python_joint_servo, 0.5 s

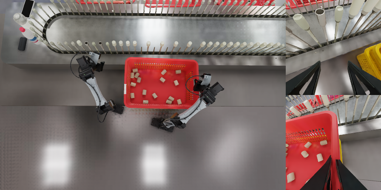R joints -28 101 123 -85 -40 -31, 377 -314 352, 61 40 -68, 32 -91 -26, 9. L joints 45 80 93 -71 30 35, 282 397 316, 68 -3 -73, 0 -100 3, 67. Camera -1 -17 1532, 13 2 -99, 33 -94 2
right.servo_j([-0.494, 1.770, 2.146, -1.475, -0.703, -0.541])
right.gripper.move(0.009)
left.servo_j([0.781, 1.391, 1.622, -1.235, 0.517, 0.614])
left.gripper.move(0.067)

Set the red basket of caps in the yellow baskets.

right.servo_j([-0.453, 1.705, 1.977, -1.343, -0.613, -0.546])
right.gripper.move(0.000)
left.gripper.move(0.068)
